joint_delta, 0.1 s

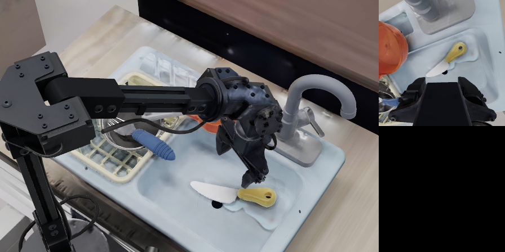R joints -28 -1 27 12 62 -12, 248 -105 97, 3 12 -99, -37 -92 -12, 51. Camera -161 -312 794, 49 35 -80, 58 -82 0

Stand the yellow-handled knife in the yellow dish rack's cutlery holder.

R480540501514469573500
